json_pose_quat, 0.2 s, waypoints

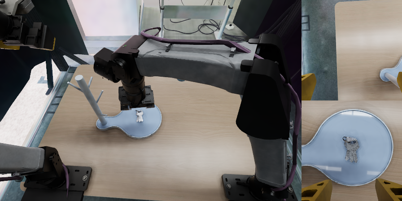R 217 66 113, 19 2 -98, 15 -99 1, 50. L 277 351 305, 46 -1 -89, -1 -100 0, 94. Camera -79 -3 554, 59 5 -81, 5 -100 -2
{"right": {"position": [0.217, 0.066, 0.113], "rotation": [0.004, -0.993, -0.074, -0.096], "gripper": 0.050}, "left": {"position": [0.277, 0.351, 0.305], "rotation": [0.002, 0.971, -0.007, 0.239], "gripper": 0.094}}

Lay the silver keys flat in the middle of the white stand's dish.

{"done": true}
